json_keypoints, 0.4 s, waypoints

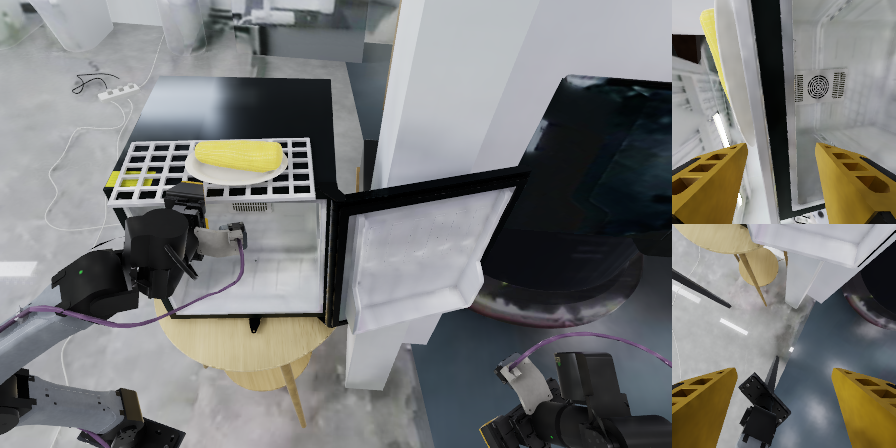R 188 -298 288, 33 30 -90, 74 -67 4, 91. L 295 303 472, 96 20 -18, -18 -2 -98, 64. Camera -114 -39 991, 65 15 -75, 29 -96 6
{"right": {"points": [148.5, -334.3, 395.7, 146.6, -260.3, 286.1, 228.5, -335.1, 290.4]}, "left": {"points": [179.6, 279.2, 493.3, 287.6, 302.1, 430.2, 302.9, 303.4, 513.0]}}

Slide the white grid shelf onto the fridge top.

{"right": {"points": [148.6, -334.2, 395.5, 146.2, -259.9, 285.9, 228.8, -335.4, 290.2]}, "left": {"points": [180.1, 279.9, 462.6, 288.5, 302.5, 399.8, 303.3, 304.1, 483.2]}}
